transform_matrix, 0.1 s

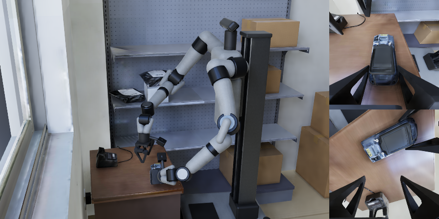R 415 97 85, -2 2 -100, 35 94 1, 86. L 347 191 22, 5 -85 -53, -100 -6 -1, 67. Camera 494 1736 935, -10 -93 -34, -99 11 0
right matrix: -0.936 0.352 -0.022 0.415 0.352 0.936 0.023 0.097 0.029 0.014 -0.999 0.085; gripper: 0.086
left matrix: 0.019 -0.998 0.053 0.347 -0.525 -0.055 -0.849 0.191 0.851 -0.012 -0.526 0.022; gripper: 0.067

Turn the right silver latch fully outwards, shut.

right matrix: -0.893 0.443 -0.080 0.391 0.440 0.897 0.052 0.099 0.094 0.011 -0.995 0.076; gripper: 0.071
left matrix: 0.030 -0.999 0.040 0.345 -0.530 -0.050 -0.846 0.191 0.847 0.004 -0.531 0.020; gripper: 0.058
